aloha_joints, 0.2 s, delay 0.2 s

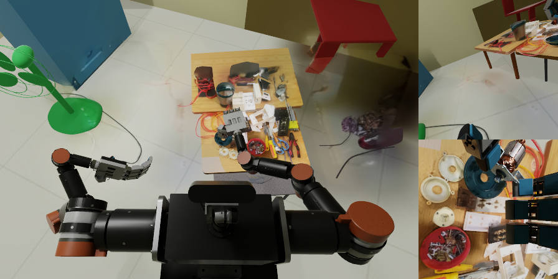R joints 157 -107 -20 43 -16 -56 -74, 581 -52 135, 1 -9 -100, -92 39 -5, 20, tips -99 -65 137, -98 -110 135, -62 -109 119, -38 -126 117. L joints -94 -51 -124 91 -102 -129 -28, 394 491 160, 94 3 -35, 3 -100 -1, 145, tips -104 35 147, -157 205 127, -127 222 126, -95 235 127. Camera -127 14 1303, 49 3 -87, 1 -100 -2
[-1.637, -0.886, -2.173, 1.593, -1.778, -2.250, -0.481, 1.00, -0.104, 0.035, 0.147, -0.157, 0.205, 0.127, -0.127, 0.222, 0.126, -0.095, 0.235, 0.127, 2.740, -1.866, -0.350, 0.751, -0.284, -0.985, -1.286, 0.14, -0.099, -0.065, 0.137, -0.098, -0.110, 0.135, -0.062, -0.109, 0.119, -0.038, -0.126, 0.117]

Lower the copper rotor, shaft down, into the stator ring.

[-1.637, -0.886, -2.173, 1.593, -1.778, -2.250, -0.481, 1.00, -0.105, 0.036, 0.147, -0.157, 0.205, 0.127, -0.127, 0.222, 0.126, -0.095, 0.234, 0.127, 2.725, -1.871, -0.311, 0.745, -0.310, -0.984, -1.308, 0.14, -0.099, -0.065, 0.136, -0.098, -0.110, 0.135, -0.062, -0.109, 0.119, -0.038, -0.126, 0.117]
